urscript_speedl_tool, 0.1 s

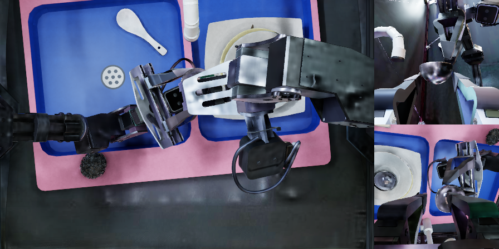R 52 556 44, -20 98 -4, -96 -20 -19, 26. L 17 598 55, 71 -63 32, 41 -1 -91, 43. Camera 859, 1 100 -1, 100 -1 0

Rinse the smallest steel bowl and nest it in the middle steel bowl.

speedl(in_tool([-0.013, 0.000, 0.050, 0.02, 0.00, 0.03]), a=5) # right
rq_move(144) # right
speedl(in_tool([0.002, 0.006, -0.002, 0.00, 0.00, 0.00]), a=5) # left
rq_move(105) # left
